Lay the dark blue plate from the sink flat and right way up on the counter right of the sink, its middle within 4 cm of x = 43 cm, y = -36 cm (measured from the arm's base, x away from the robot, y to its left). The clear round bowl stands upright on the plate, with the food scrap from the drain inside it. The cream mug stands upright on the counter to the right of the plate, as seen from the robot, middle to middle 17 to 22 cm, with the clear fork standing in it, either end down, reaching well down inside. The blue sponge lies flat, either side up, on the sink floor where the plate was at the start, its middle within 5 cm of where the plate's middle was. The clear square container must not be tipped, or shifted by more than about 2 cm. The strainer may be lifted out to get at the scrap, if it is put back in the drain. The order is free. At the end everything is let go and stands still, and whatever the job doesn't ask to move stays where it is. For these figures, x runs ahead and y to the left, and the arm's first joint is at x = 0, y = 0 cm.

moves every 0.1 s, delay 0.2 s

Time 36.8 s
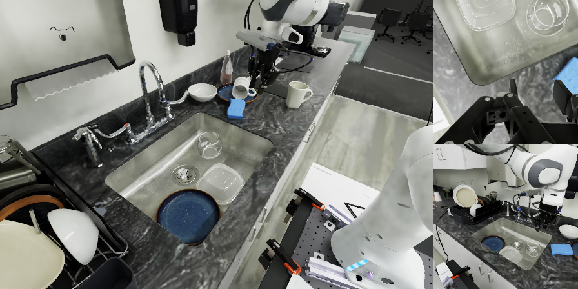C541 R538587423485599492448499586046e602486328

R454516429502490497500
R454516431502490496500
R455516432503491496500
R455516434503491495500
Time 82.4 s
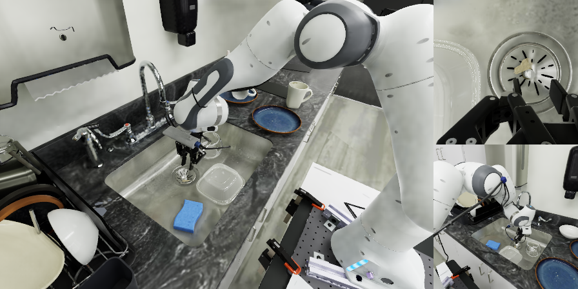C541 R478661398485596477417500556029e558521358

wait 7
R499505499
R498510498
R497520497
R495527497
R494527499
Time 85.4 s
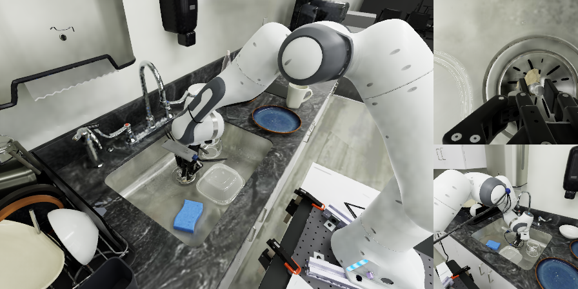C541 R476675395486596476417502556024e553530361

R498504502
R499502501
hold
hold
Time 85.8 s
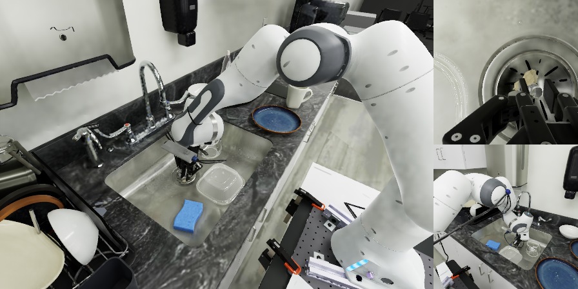C541 R475676395485596477417501556024e553531361

hold
R500500501500500500476
R500500501500500500476
R500500501500500500478
R501500501500500500487
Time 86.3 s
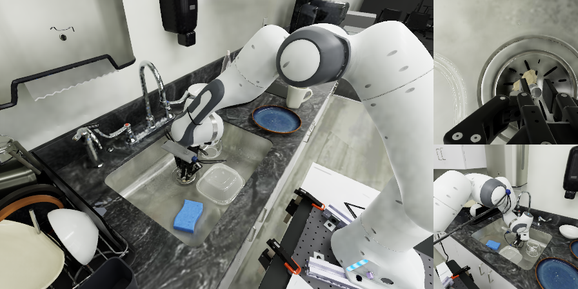C541 R475676396485596477417500556017e553531361

R501501501500500500487
R501501501500500500487
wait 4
R501494501
R501487501
R503474501
R505462500
R510447499
R517437496
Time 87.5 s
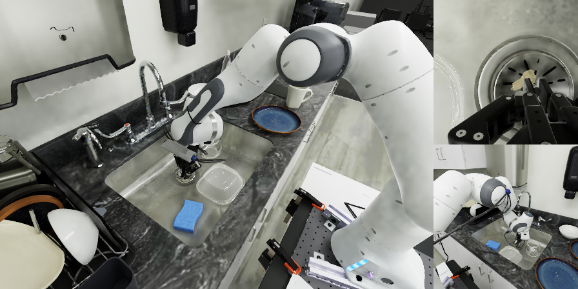C541 R474673397483596478417499556012e554529360

R527430495
R535426494498500497490
R545427495498500497490
R552429495498500497490
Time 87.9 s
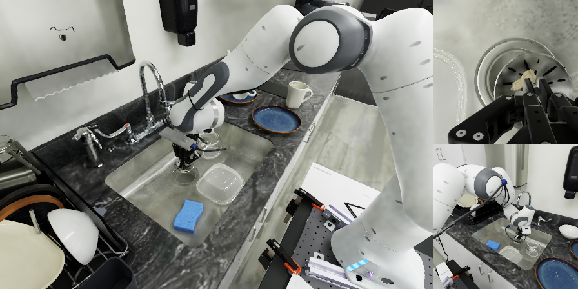C541 R474660399482596479417497556012e557522357

R559433495498500497490
R563436495
R563441494
R560445494
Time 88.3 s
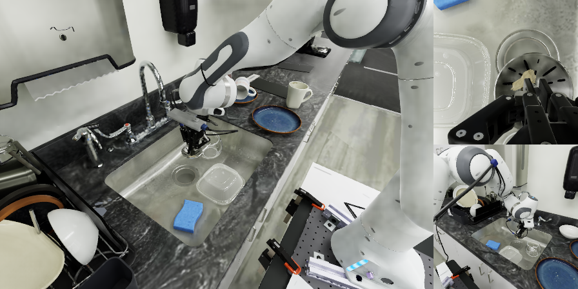C541 R486640401483596478417499556012e568507352

R550455492
R540464490
R528476488
R520485488
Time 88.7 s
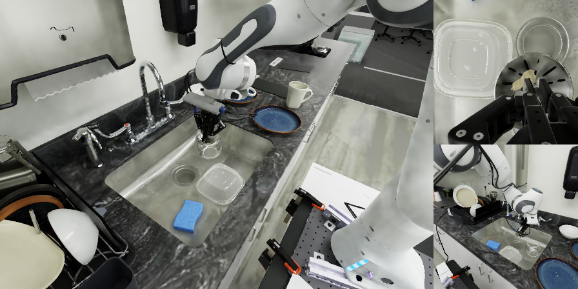C541 R498627403484596478417499556012e577499346

R515491489
R513493490
R510493493
R507493496
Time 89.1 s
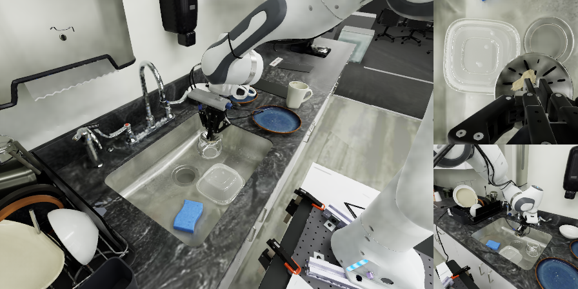C541 R501625401485596477417500556012e579496344

R505494498
R504495498
R503496499
R503497499
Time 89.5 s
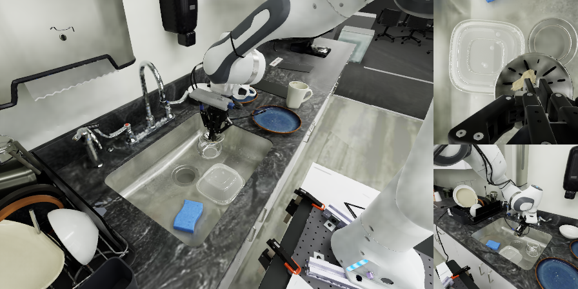C541 R502624400485596477417500556012e580496343

R502497500
R502498500
R502497500
R502497500
R502497500
R501498499
R501498499
R501498500
R501498500
R501498500
R501498500
R507497503501500500490
R512496507502500499490
R526493516504501497490
R537491523506502496490
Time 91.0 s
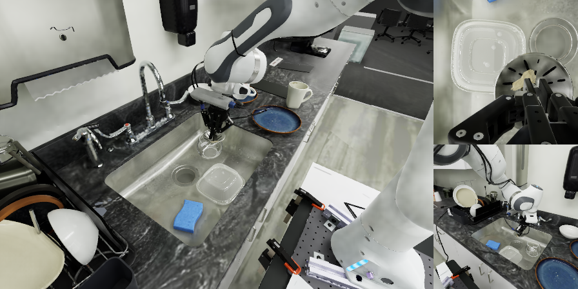C541 R503624401485596477417500556012e581495342

R552487533509502493490
R562484539511502492490
R568483543512503491490
R570483544513504491490
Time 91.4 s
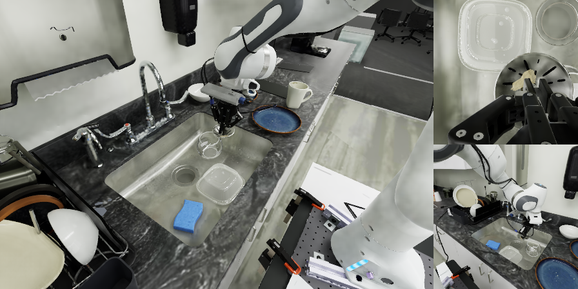C541 R514621408488598482418500558012e585493341

R570487546514504490490
R569490548516504490490
R566496551520503487490
R564500553524502484490
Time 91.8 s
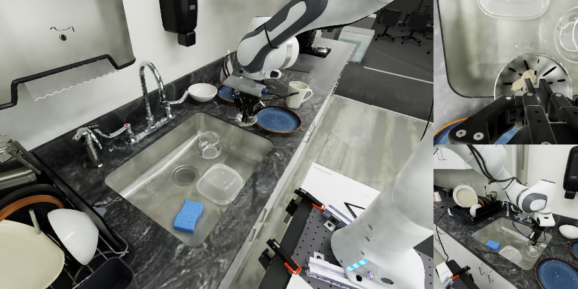C541 R537616422497600494420502560012e591490338

R561506553526502483490
R557509553526501483490
R549511549524500485490
R541513547522499487490
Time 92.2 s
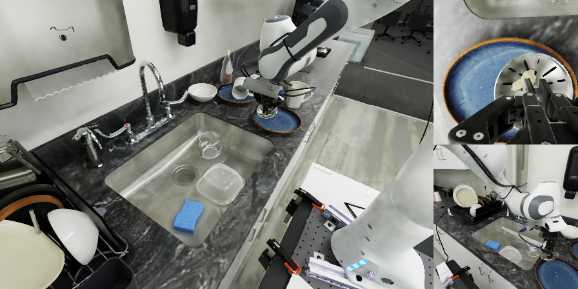C541 R563616440518597519422503562012e595490338

R521513535519499489490
R505512523516499491490
R491510514515498492490
R486507510514498493490
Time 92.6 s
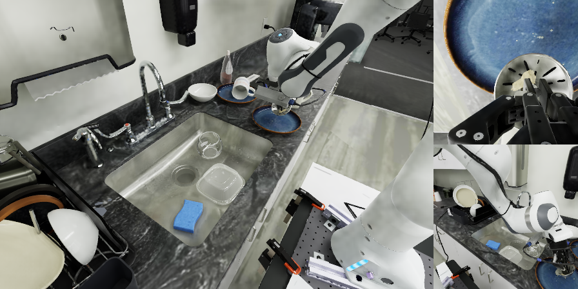C541 R578618450533587536422503563012e595491341

R487506508513498493490
R490505507513499492490
R492504507513499492490
R492504507512499492490
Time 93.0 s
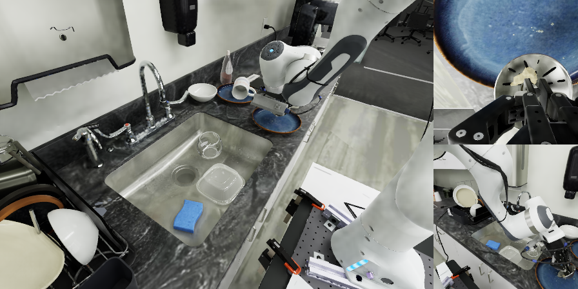C541 R577618451539579547422501563012e592492342

R491504506512498492490
R491504506512498492490
R491505506511498493490
R491505506511498493490
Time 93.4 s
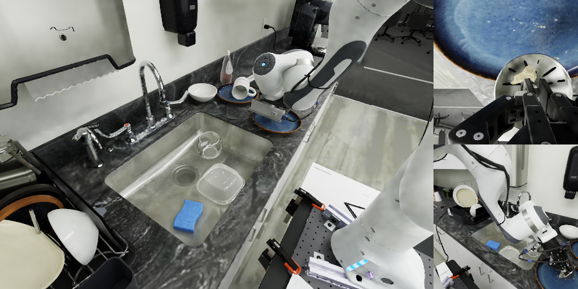C541 R578618452546570555422501563012e589492342

R491505506511498493490
R491506506511498493490
R490506505510497493490
R489506505510497494490
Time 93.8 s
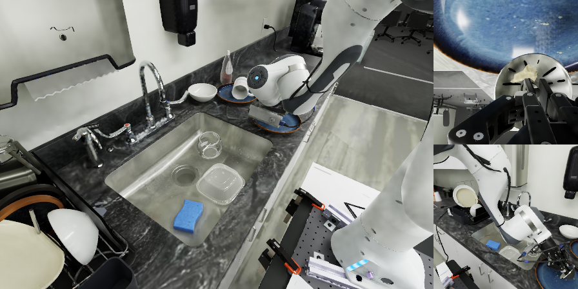C541 R578618452550562560423501564012e587493342

R489506505509497494490
R489506505509497495490
R489506506509497495490
R489506506509497495490
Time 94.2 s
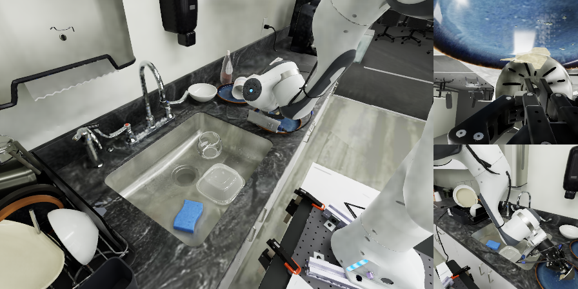C541 R579618453555553565423501564012e583495343

R488506506508497495490
R487507506508496494490
R487507506506496496490
R486507506505496498490
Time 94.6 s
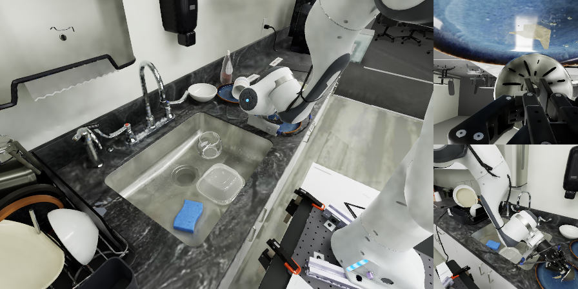C541 R580618453558545568424501564012e580496344

R486506507503496499490
R486505507503496500490
R486504507502496500490
R486505507502496500490
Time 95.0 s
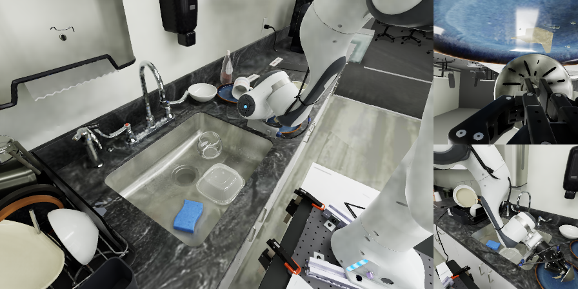C541 R580618452559542569423501564012e578497344

R486505507502496500490
R486505507502496500490
R486505507502496500490
R486505507502496500490
R486505507502496500490
R487505505502497500490
R490505504
R494504502
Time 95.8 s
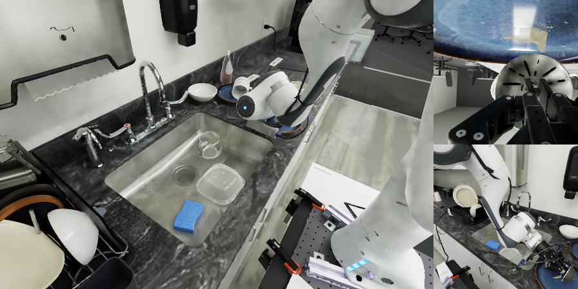C541 R577618454557541571422500563012e577498345

R497502502
R499501501
hold
hold
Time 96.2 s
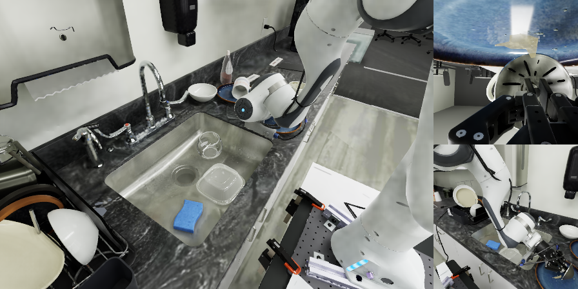C541 R576619454557540572422500562012e576499345

R499499501502500499490
R499497501504500497490
R499493501507500494490
R498491500510499492490
R498492500510499492490
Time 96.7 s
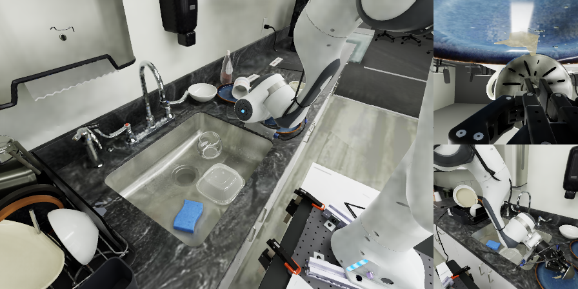C541 R577618454558538573422500562012e575499345

R498494499509499493490
R499497499505500496490
R499498500503500498490
hold
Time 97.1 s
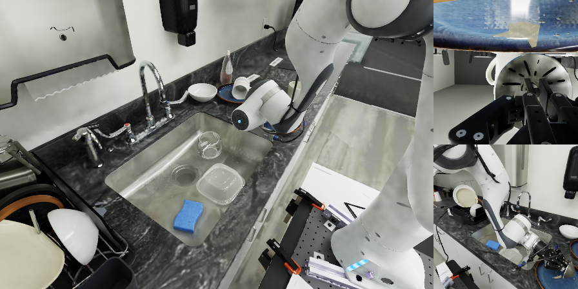C541 R576616454559526576421500562012e572501345

hold
hold
hold
hold
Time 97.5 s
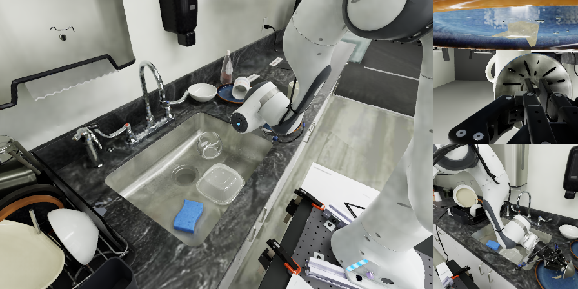C541 R576615455560524577421499562012e572501345

hold
R499500499497500501490
R499499498495500503490
R497496497489500508490
R496494496483500512490
R497490494479501515490
R497486493477501517490
R497486491477500518490
R495487489477499518490
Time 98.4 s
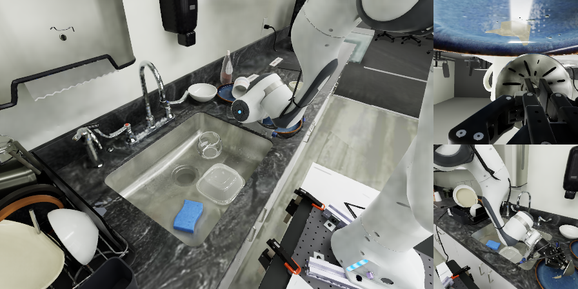C541 R574615455557541571422500562012e577497343

R495490488478498517490
R494492487478498516490
R489492483479498516490
R483491480480497516490
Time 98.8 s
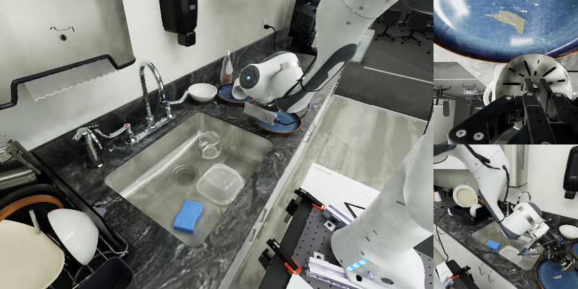C541 R573612454549563560423500563012e587492340

R469493473478497518490
R458496465476496520490
R446500458474496522490
R439501455472496524490
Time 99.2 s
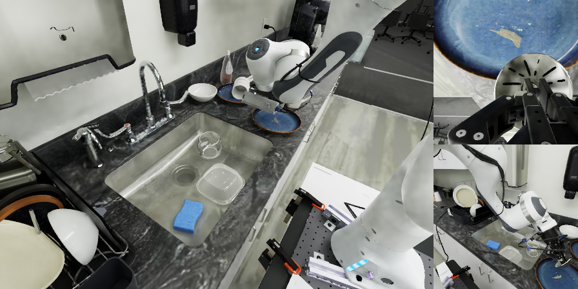C541 R568612448540579546423502564012e591490338

R436503455471496525490
R436502457471496525490
R437504457474496522490
R435506458477496519490
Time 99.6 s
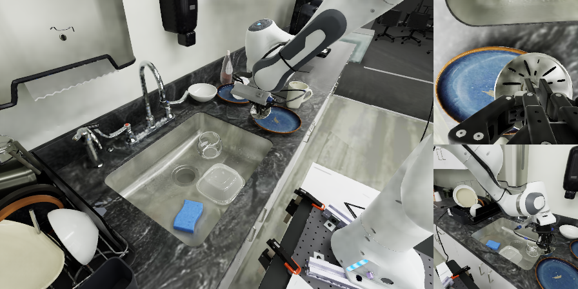C541 R547615432515598516421502561012e591490336

R431511458481497515490
R428515458484497513490
R427518459486497511490
R427519459487498510490
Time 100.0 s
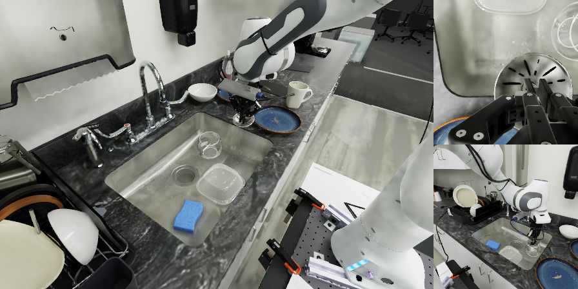C541 R529618418499600497419501559012e588491337

R426524463487498510490
R426529466488498510490
R429540476491499507490
R431549485495500505490
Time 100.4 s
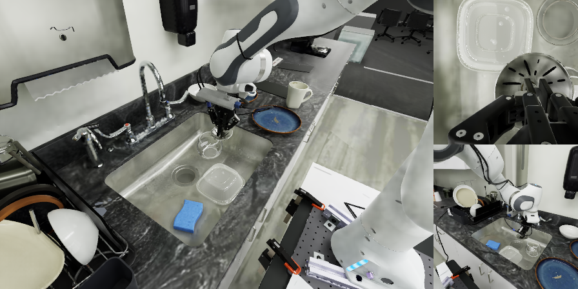C541 R508624403490598483418501557012e580495340

R433559495498501504490
R435565501500502503490
R445567505500503502490
R454567507500504502490
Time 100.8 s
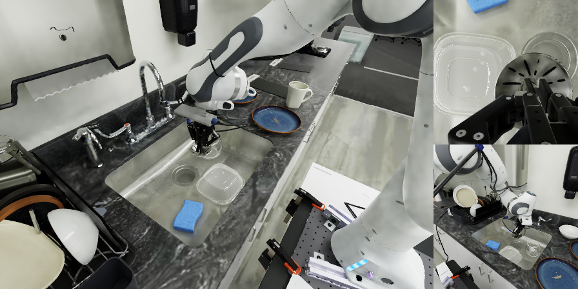C541 R487641394487596476415502553012e567506347

R467562510501504503490
R477558511501504503490
R484548511501504503490
R488540511501503503490
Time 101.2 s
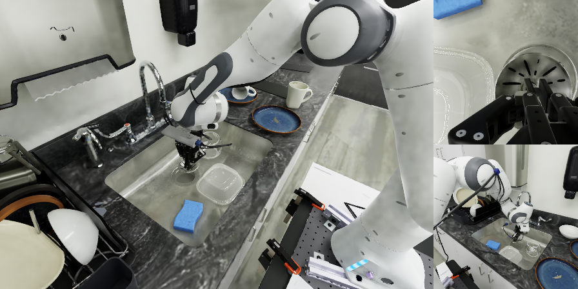C541 R479658393488596476416503553012e557518353

R489529511501503503490
R490522510501502503490
R491516510501502503490
R492514509501502503490
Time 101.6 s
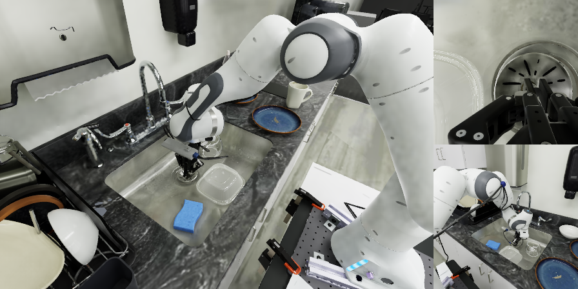C541 R477671393488596476416503555012e552527356

R493509509501502504490
R494506508501501503490
R496504507501501503490
R497504507501501503490
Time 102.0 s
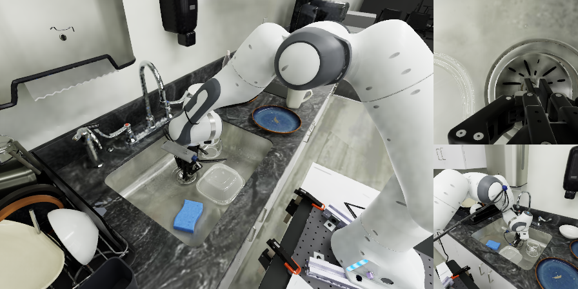C541 R476675394487596476417503555012e551530357

R498503506501501503490
R498503506501501503490
R498503506
R498503506
R498503506
R499502505
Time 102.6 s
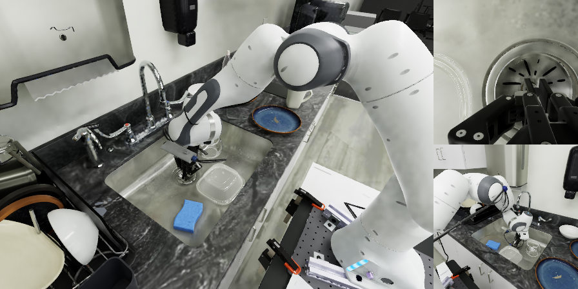C541 R476675395487596477417502555012e551531357

R500501504
R500501502
hold
hold
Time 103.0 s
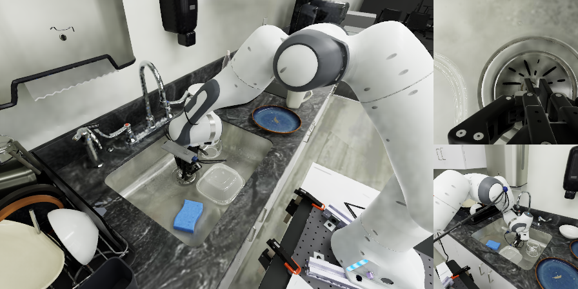C541 R475676395485596477417500556012e551531358

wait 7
R501500500500500499514
R501500500500500499513
R501500500500500499513
R500499501500500500507
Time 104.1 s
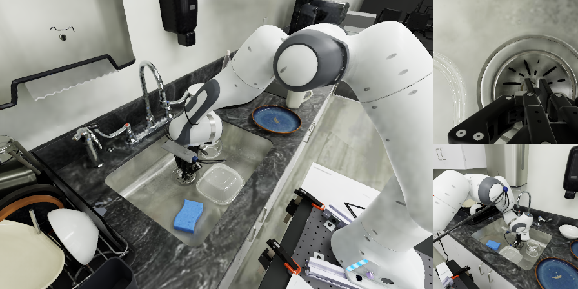C541 R475676396485596477417500556019e551531358

R501499502
R501499502
R501499502
R501499502
R501499502
R501499502
R501499502
R501492502
R501485502
R504468502
R507452502
R515431500
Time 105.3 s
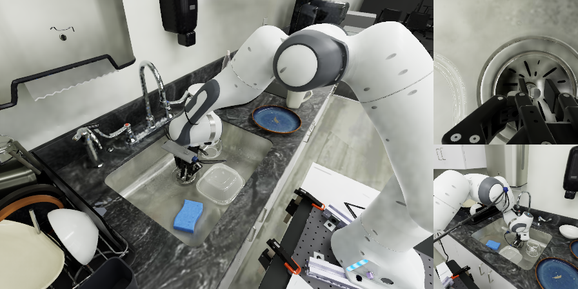C541 R475675396484596477417500556026e551530358

R524416494
R539410493500499496500
R552410493502498494500
R566417495505497493500
